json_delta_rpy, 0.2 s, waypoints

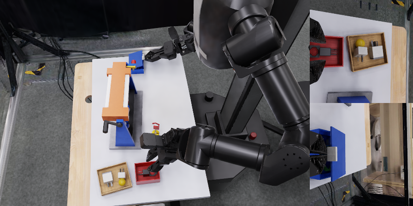R 263 -268 63, 91 -7 -41, -7 -100 0, 0. L 299 332 119, 50 1 -87, 2 -100 -1, 29. Camera 312 724 1192, -5 -53 -85, -99 10 0

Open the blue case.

{"right": {"position": {"x": 16.3, "y": 0.6, "z": 30.6}, "rotation": {"roll": 0.1, "pitch": 0.0, "yaw": 0.4}}, "left": {"position": {"x": 0.1, "y": 0.0, "z": 0.0}, "rotation": {"roll": 0.0, "pitch": -0.1, "yaw": 0.1}}}
